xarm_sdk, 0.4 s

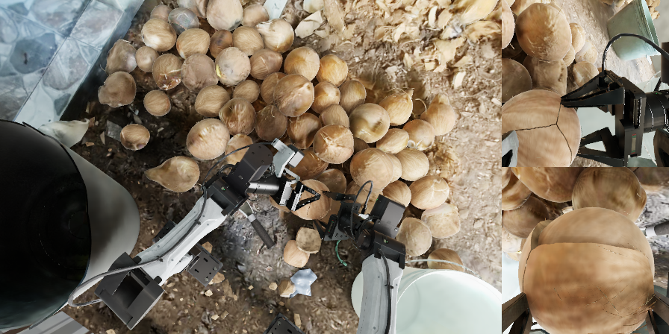R 342 -4 239, 3 67 -74, -86 -36 -36, 81. L 341 74 319, 53 -73 -43, -17 -59 79, 98. Camera 200 129 1099, 12 10 -99, 63 -78 0
right.set_servo_cartesian([342.3, -3.9, 239.4, -154.3, 34.5, -52.0])
right.set_gripper_position(700)
left.set_servo_cartesian([341.0, 73.7, 319.3, 118.8, -26.2, 22.4])
left.set_gripper_position(846)

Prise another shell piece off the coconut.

right.set_servo_cartesian([358.9, -1.7, 269.1, -148.4, 33.8, -50.4])
right.set_gripper_position(347)
left.set_servo_cartesian([330.4, 78.0, 274.0, 125.1, -22.6, 21.8])
left.set_gripper_position(850)
